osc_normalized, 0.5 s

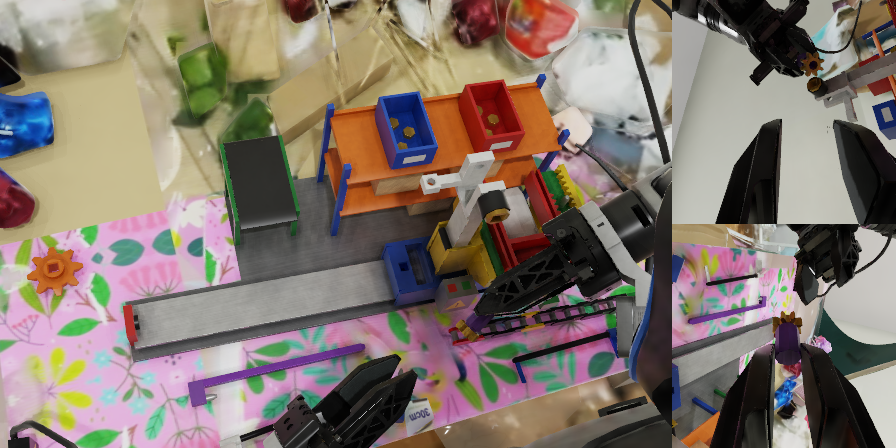R 170 -29 175, -12 85 -51, -11 50 86, 13. L 142 55 160, 42 -86 29, 62 4 -78, 29. Camera 20 194 715, 40 -21 -89, -28 -95 10

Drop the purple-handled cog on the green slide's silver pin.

[0.024, -0.100, -0.019, -0.167, -0.086, 0.007, 1.00, 0.098, -0.008, 0.091, -0.011, 0.142, 0.012, 0.26]
